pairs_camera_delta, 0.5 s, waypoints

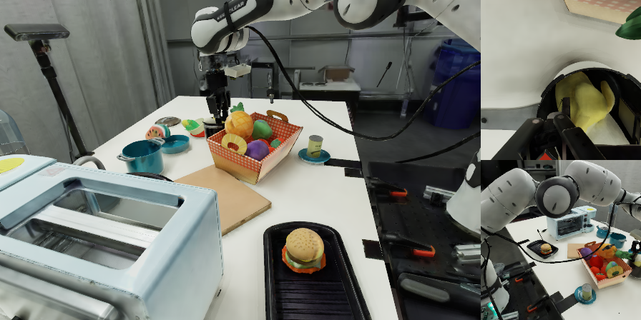R -63 -139 949, 12 93 36, -37 38 -85, 53. Camera 431, -4 -87 -49

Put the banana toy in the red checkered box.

position x=-2 y=+8 z=+7 rotation rx=+0.4 ry=-0.7 rz=-0.2 grip=-4
